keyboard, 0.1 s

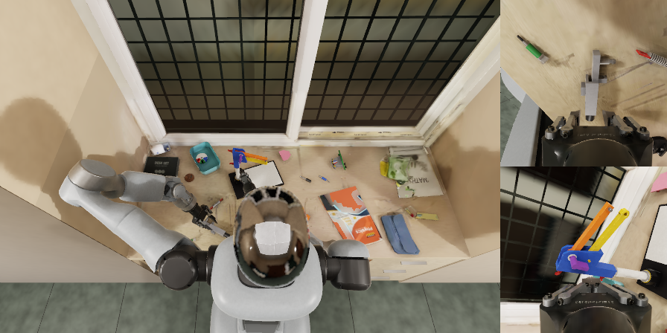R -58 1048 600, -28 40 88, 36 89 -29, 0. L -190 1237 413, 45 87 -21, 45 -2 89, 37. Camera 1309, -2 86 50, 100 2 0

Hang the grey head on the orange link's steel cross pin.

L> f3
